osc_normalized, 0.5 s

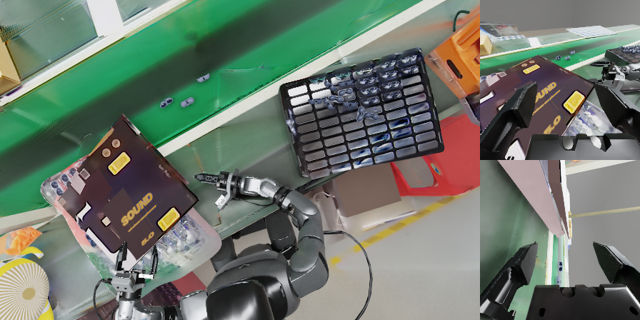R 290 70 68, 45 88 -12, 18 5 98, 80. L 164 276 203, 89 -39 -24, -40 -92 4, 80. Camera 287 -93 1032, 2 3 -100, -33 -94 -3

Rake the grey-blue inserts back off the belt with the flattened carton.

[-0.035, 0.012, -0.019, -0.011, -0.016, 0.041, -1.00, 0.000, 0.000, 0.000, 0.000, 0.000, 0.000, -1.00]
